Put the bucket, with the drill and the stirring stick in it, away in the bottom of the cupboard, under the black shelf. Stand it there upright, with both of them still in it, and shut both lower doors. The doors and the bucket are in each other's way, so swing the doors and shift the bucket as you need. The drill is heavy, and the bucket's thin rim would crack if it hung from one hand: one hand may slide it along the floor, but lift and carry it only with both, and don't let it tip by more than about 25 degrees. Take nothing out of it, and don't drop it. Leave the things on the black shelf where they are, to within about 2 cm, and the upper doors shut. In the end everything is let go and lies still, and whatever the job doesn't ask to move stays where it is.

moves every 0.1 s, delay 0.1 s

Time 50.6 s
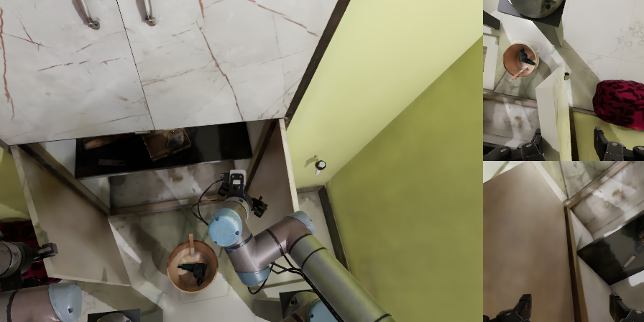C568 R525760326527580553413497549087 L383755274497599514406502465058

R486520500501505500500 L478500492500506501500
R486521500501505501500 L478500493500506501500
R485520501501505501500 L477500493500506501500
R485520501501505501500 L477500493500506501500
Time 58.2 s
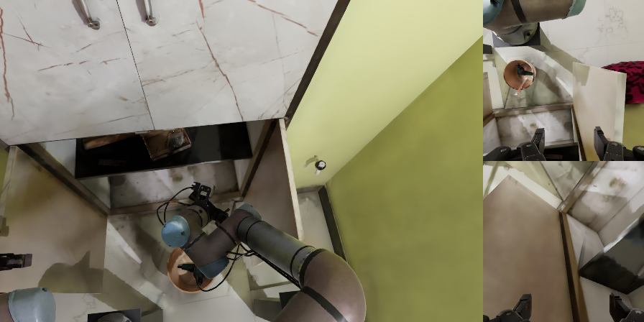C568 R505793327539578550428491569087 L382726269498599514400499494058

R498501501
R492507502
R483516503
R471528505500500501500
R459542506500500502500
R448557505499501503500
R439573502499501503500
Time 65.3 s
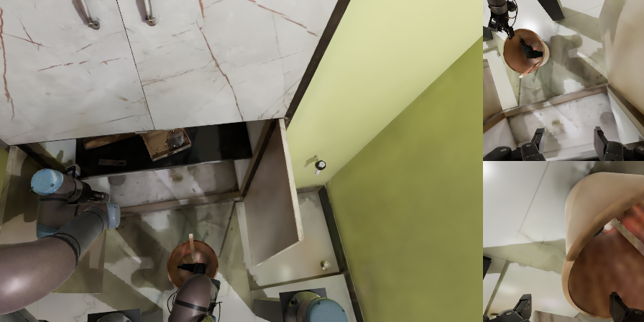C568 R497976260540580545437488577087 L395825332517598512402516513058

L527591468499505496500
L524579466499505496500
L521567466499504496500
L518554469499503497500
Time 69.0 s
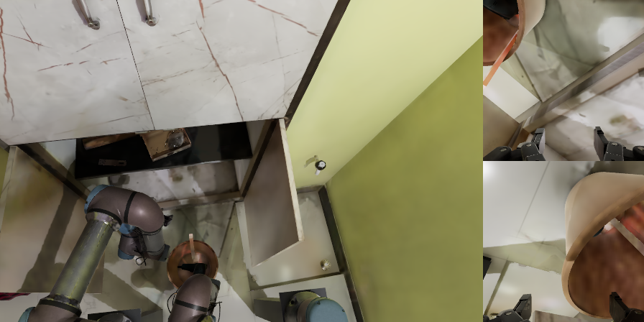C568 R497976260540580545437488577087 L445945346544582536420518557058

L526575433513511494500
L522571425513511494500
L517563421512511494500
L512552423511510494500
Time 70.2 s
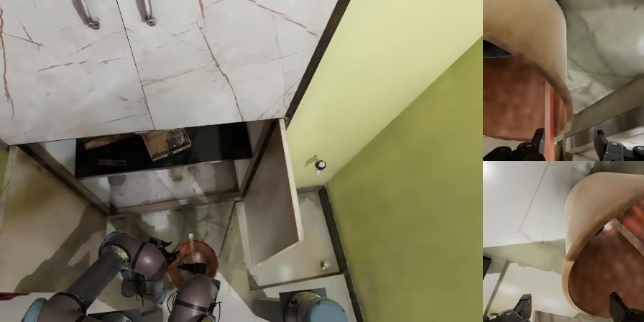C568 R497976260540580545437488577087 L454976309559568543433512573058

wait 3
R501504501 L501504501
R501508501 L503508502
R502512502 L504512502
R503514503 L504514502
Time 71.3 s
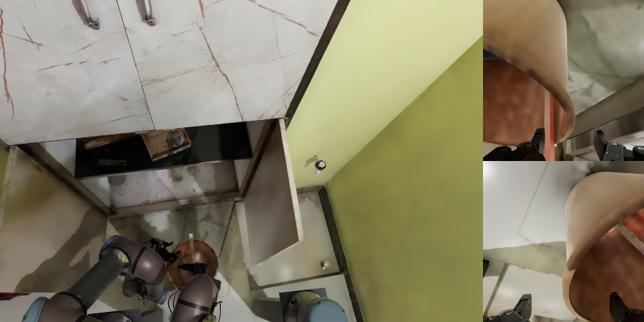C568 R497980260539580545437488577087 L455980310560568543433512573058

R503509502500500500468 L502509502
R503509502500500500468 L502509502
R502509502 L502508501
R502508502500500500481 L502508501
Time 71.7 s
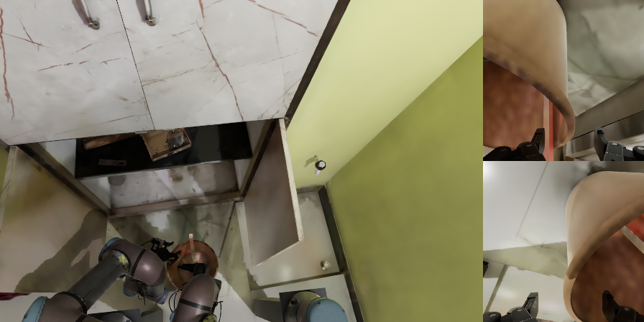C568 R498982261539580544438488577066 L456982310560568543433512573058

R502507502 L502507501
R502507501 L502507501
R502506501 L502506501
R502505501 L501506501
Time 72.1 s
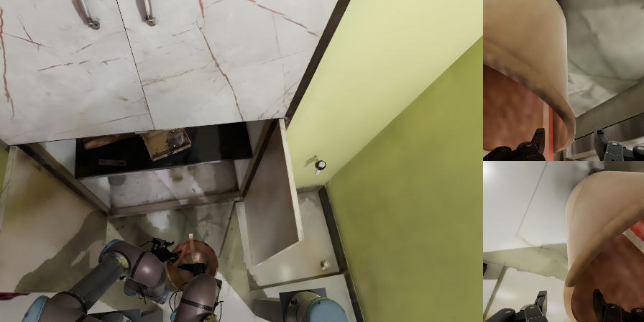C568 R498984261539581544438488577055 L456984310560568543433512573058

R502505501 L501505501
R501504501 L501505501
R501504501 L501505501
R501504501 L501505501
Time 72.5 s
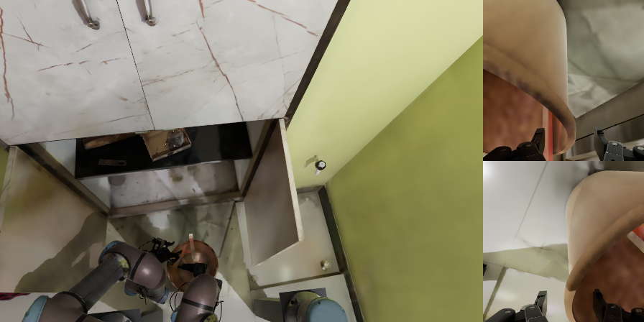C568 R499985261539581544438488577055 L457985311560568543433512573058

R502504501 L501505501
R502504501 L501504501
R502504501 L501504501
R502504501 L501504501
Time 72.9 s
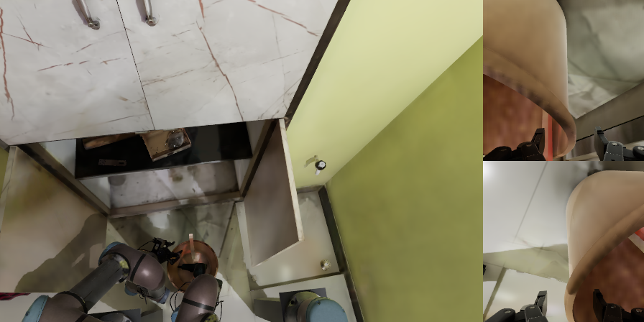C568 R499986261539581544438488577055 L457986311560568543433512573058

R501504501 L500504501
R501502501500500499460 L500502500499500500460
R501500500500500499460 L500501500499500500460
R501499500500500500460 L499500500500500500460
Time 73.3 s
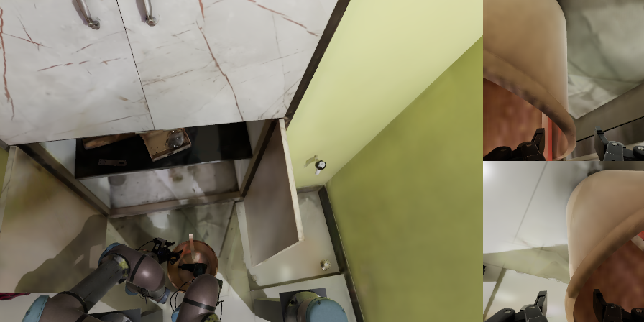C568 R499987262539581544438488577055 L457986311560568543433512573058

hold
R500499500500500500460 L499500501500500500460
R499499500500500500473 L499500501500500500471
R499499501500500500485 L500500501500500501481
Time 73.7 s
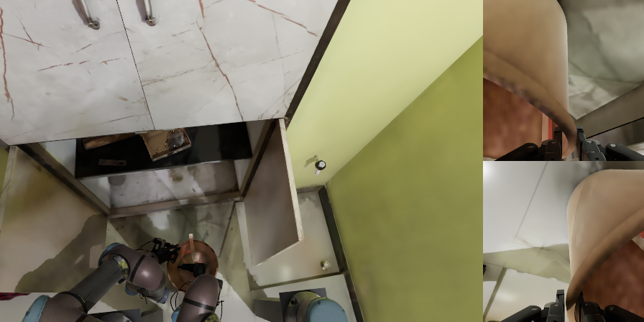C568 R499987261539580544438488577015 L457986311560568543433513573018

R499499501500500500485 L500500501500500501481
R499499501500500500487 L500500500500500500486
R499500501500500500487 L500500500500500500486
R499500501500500500487 L500500500500500500486
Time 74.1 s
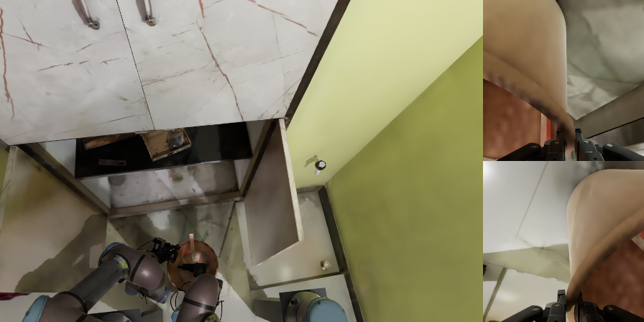C568 R499987261540580544438488577013 L457986311559568543433512573013

hold
R499497501 L500496500
R499494500 L501493500
R499486504 L499485503
R498479508501499500490 L498478506500499500490
R497473519501498500490 L494473514500497500490
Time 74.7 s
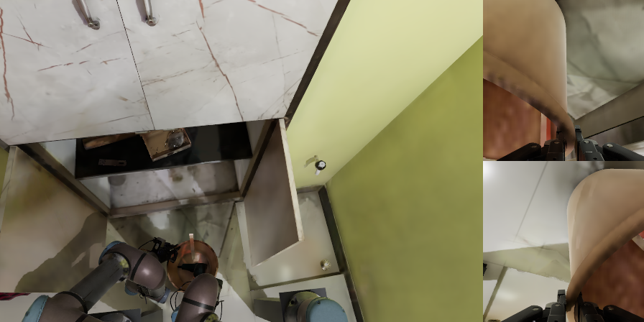C568 R499985262540580544438488577012 L457985311559568543433512573013

R496469528501496500490 L490469521500496500490
R495467536500495500490 L487467527500495499490
R494466540500494500490 L485466531500494499490
R493466543500494501490 L485465533500494499490
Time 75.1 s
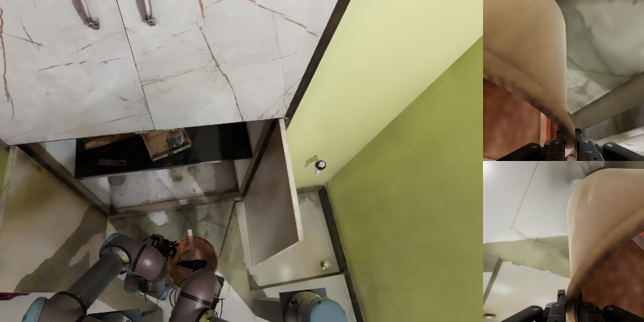C568 R499978267539580545436488576012 L455978316558569544431512571013

R493466544500494501490 L484465533500494500490
R493466544501494501490 L484465534500494500490
R493465545501494501490 L484465534500494500490
R493465545501493500490 L484465533500494500490
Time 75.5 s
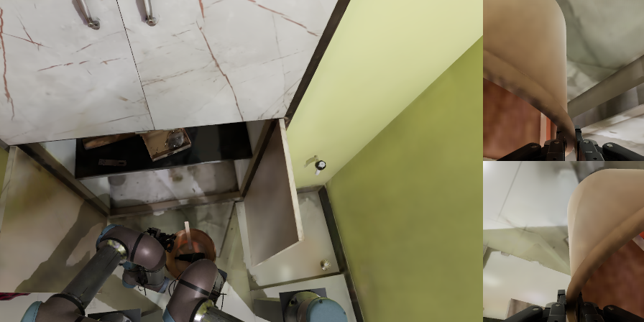C568 R497971278536580547432488572012 L451970324555569547427512568013

R493465545501493500490 L484465533500494500490
R493465545500493500490 L484466533500493499490
R492466545500493500490 L484466532500493499490
R492466545500493500490 L483466532500493499490
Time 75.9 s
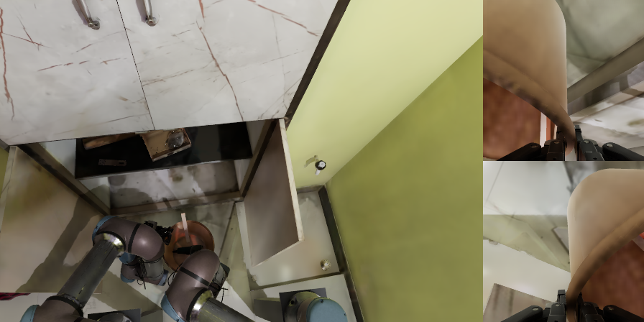C568 R496963287534580549429488569013 L448963331553569550424512564013

R492466545500493501490 L483466532500493500490
R492466545501493501490 L483465532500493500490
R492465545501493501490 L483465531500493500490
R491466545501493501490 L483466531500493500490
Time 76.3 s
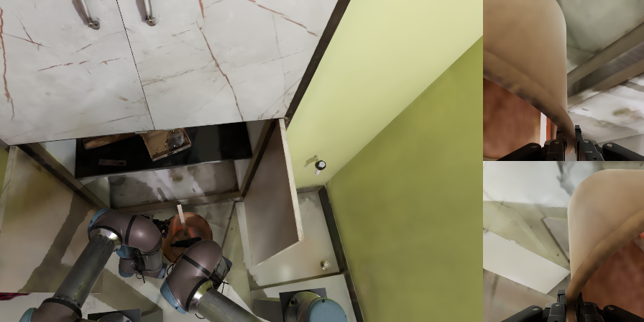C568 R494955299531580551424489564013 L443954339550568553420512559013

R491466545500493501490 L483466531500493500490
R493474534500495501490 L487474523500494500490
R494482524500496501490 L491482516500496500490
R496489514 L495490508
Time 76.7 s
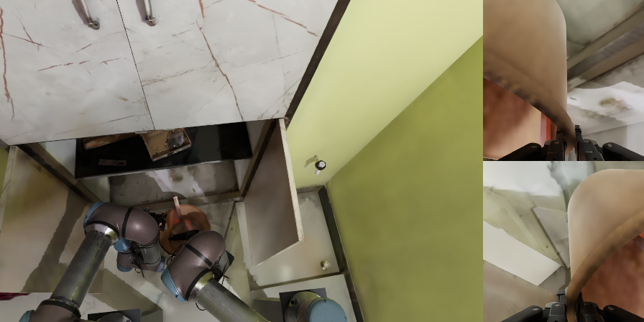C568 R493947308528580552421489560013 L439947347547569556417512555013

R497494507 L497495504
R497496504 L499497502
R498497502 L499498501
R498498502
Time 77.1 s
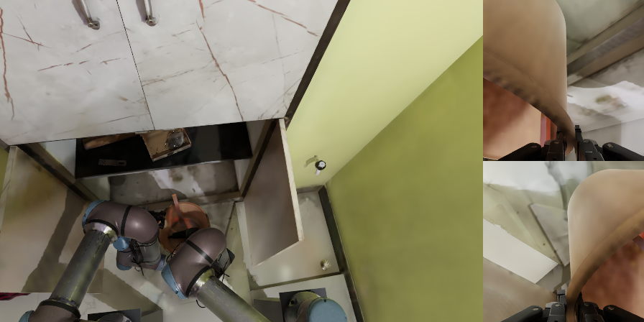C568 R492945311527581553420489559013 L438945348546569557416512554013

R498499501
R498499501
R498499501
R495491512501498500490 L496492507500498499490
R492482523501497500490 L492484514500496499490
R491475533501495500490 L488477521500495499490
R490470541500494500490 L486472526500494499490
R490473539500494501490 L487475525500494500490
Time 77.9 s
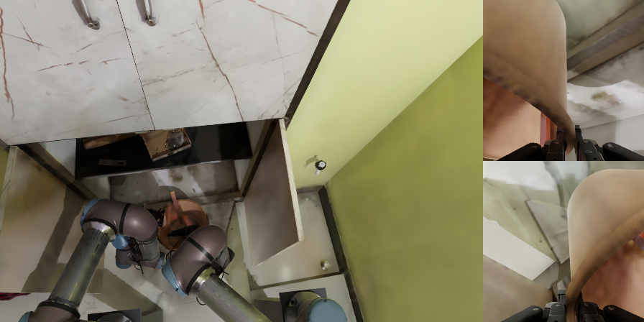C568 R491942315526580554419488557013 L436942351545568558415512551013

R491478536500494501490 L488480523500495500490
R492483531500495501490 L490485520500496500490
R492486528500496501490 L491488518500496500490
R493488526501496501490 L492490517500497500490
